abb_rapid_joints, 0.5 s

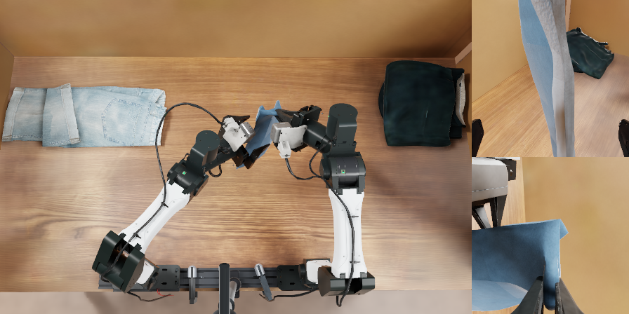R joints 2 84 100 -47 -40 -80, 378 -122 430, 62 68 -40, 62 -11 78, 9. L joints -34 89 67 6 21 6, 370 -73 311, 53 -81 -26, -83 -56 1, 93. Camera -1 -3 1388, 27 -1 -96, 0 -100 1
T_ROB_R: MoveAbsJ [2.3,83.5,99.7,-47.4,-40.4,-79.9], vmax, fine, tool0;
T_ROB_R: g_MoveTo 8.9;
T_ROB_L: MoveAbsJ [-34.3,89.2,66.6,6.3,21.5,5.9], vmax, fine, tool0;
T_ROB_L: g_MoveTo 92.8;

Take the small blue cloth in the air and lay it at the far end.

T_ROB_R: MoveAbsJ [2.3,83.5,99.7,-47.3,-40.3,-79.9], vmax, fine, tool0;
T_ROB_R: g_MoveTo 0.0;
T_ROB_L: MoveAbsJ [-35.2,90.4,68.9,6.4,19.5,5.2], vmax, fine, tool0;
T_ROB_L: g_MoveTo 0.0;
